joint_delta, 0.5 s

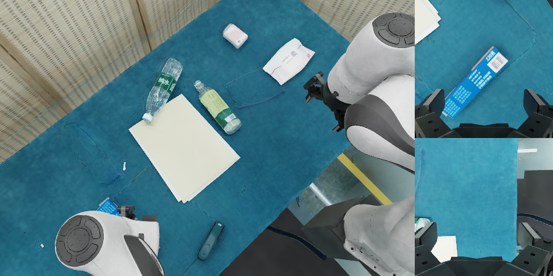R joints -1 -41 0 -154 0 113 45, 326 -254 304, -1 0 -100, -100 2 1, 85. L joints -6 -23 10 -152 5 128 84, 391 280 234, 0 0 -100, -78 63 0, 85. Camera 277 148 1040, 23 -19 -95, -64 -77 0

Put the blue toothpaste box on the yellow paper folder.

L443689582551473638912500
